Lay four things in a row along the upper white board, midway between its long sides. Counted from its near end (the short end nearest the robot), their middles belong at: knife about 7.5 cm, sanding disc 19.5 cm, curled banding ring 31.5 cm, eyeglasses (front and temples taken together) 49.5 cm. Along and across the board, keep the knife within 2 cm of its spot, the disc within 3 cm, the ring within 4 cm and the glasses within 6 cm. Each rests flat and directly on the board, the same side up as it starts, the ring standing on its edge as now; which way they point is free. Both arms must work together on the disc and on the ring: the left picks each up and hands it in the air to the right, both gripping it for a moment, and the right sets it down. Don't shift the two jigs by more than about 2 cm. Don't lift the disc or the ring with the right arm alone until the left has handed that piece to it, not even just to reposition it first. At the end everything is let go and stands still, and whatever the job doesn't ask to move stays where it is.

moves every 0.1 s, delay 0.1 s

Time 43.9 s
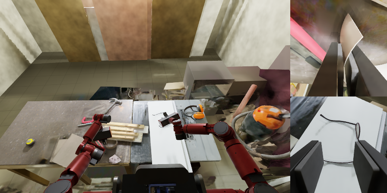C546 R539749428484575565590484541033e603666351 L412787389507596472597500523004e405709342

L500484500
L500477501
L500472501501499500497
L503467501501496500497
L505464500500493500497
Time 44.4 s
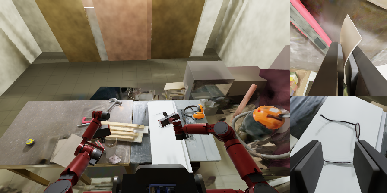C546 R539749428484575565590484541033e603666351 L412774388507596472597500526004e403710342

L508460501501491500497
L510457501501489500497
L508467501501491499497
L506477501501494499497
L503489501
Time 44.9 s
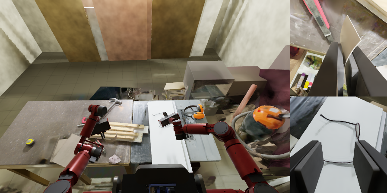C546 R539749428484575565590484541033e603666351 L416756388512596474591500541004e403707343

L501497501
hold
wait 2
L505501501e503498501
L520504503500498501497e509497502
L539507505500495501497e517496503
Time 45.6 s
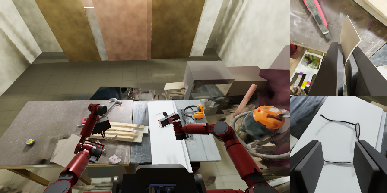C546 R539749428484575565590484541032e603666351 L420756389512596474590500543004e406706343

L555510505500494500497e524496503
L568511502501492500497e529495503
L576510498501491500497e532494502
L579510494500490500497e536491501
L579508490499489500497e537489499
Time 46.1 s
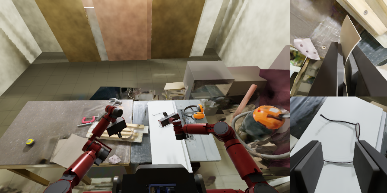C546 R539749428484575565590484541032e603666351 L456762391516596478581500559004e420703344

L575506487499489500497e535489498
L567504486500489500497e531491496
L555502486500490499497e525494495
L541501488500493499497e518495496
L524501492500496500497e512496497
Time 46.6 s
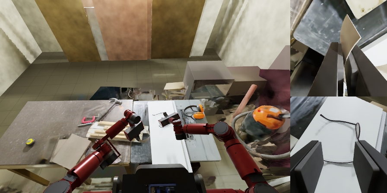C546 R539749428484575565590484541032e603666351 L488764385522596481567500574003e434699343

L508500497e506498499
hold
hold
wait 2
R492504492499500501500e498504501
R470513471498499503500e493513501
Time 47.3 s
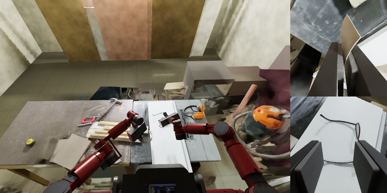C546 R538749427484575564590485541032e602668351 L490764384521596481566500575003e436698343

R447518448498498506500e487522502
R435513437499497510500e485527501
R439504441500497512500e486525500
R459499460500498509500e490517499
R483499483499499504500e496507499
